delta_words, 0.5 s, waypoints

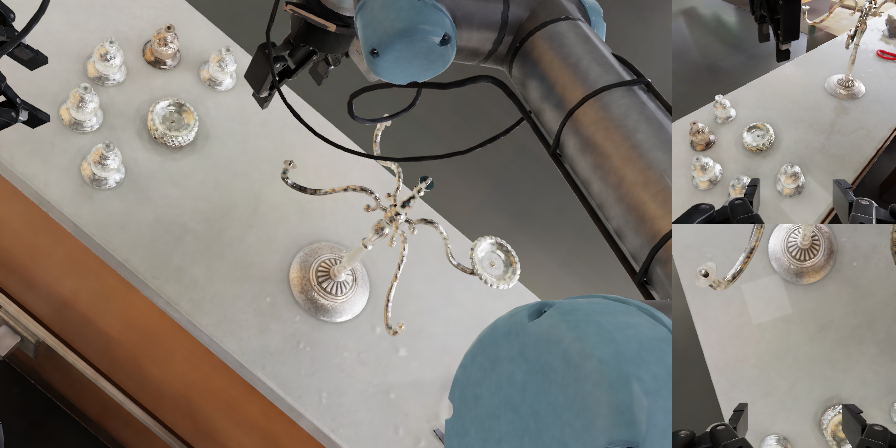R 211 701 543, 0 100 0, -79 0 -61, 78. L -51 686 460, 69 71 13, 19 0 -98, 63. Camera 847, 32 83 45, 93 -36 0

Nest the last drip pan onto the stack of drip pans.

R right 170 up 158 near 123 tipaway 0 close 1 L right 0 close 1
